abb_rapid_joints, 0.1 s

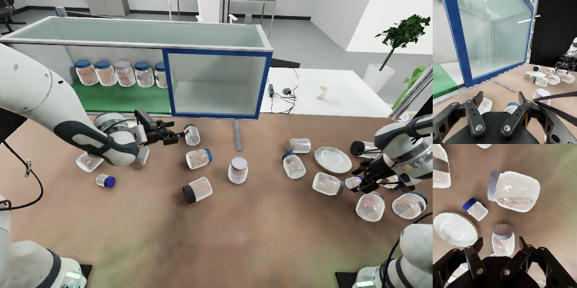R joints -14 -13 4 -164 44 152 64, 367 -561 112, 16 29 -94, -91 41 -3, 88. L joints -55 6 29 -142 -144 130 157, 532 190 236, 60 -76 -24, -78 -63 3, 87. Camera -144 34 822, 71 -1 -71, 2 -100 3
T_ROB_R: MoveAbsJ [-13.9,-12.5,4.2,-164.4,43.9,152.4,64.2], vmax, fine, tool0;
T_ROB_R: g_MoveTo 87.8;
T_ROB_L: MoveAbsJ [-54.5,6.3,29.3,-142.1,-144.3,130.1,156.7], vmax, fine, tool0;
T_ROB_L: g_MoveTo 87.4;

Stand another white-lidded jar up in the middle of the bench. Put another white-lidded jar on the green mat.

T_ROB_L: MoveAbsJ [-56.0,9.5,27.4,-140.8,-143.3,127.3,157.2], vmax, fine, tool0;
T_ROB_L: g_MoveTo 87.8;
